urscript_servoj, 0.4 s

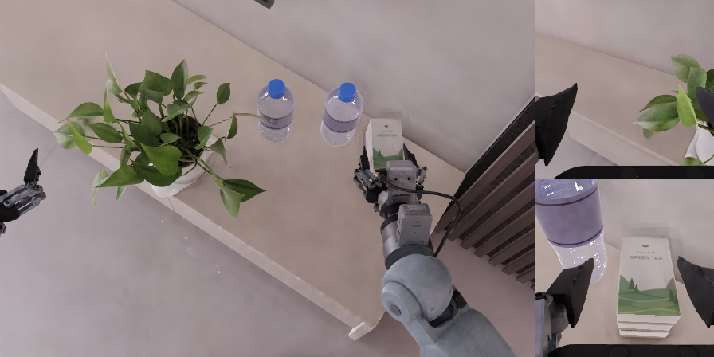R joints -74 65 15 123 36 -31 40, 491 -249 112, 88 -14 -45, -16 -99 0, 67. L joints 73 -45 -51 -119 -49 34 8, 544 339 287, 93 -24 -28, -26 -97 0, 92. Camera 129 30 1197, 31 -6 -95, -20 -98 0
servoj([-1.2916, 1.1264, 0.2674, 2.1512, 0.6274, -0.5371, 0.7036]) # right
rq_move(71) # right
servoj([1.2790, -0.7914, -0.8828, -2.0801, -0.8536, 0.6011, 0.1400]) # left
rq_move(0) # left

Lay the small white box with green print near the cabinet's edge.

servoj([-1.2842, 1.1157, 0.2685, 2.1474, 0.6746, -0.5456, 0.7547]) # right
rq_move(69) # right
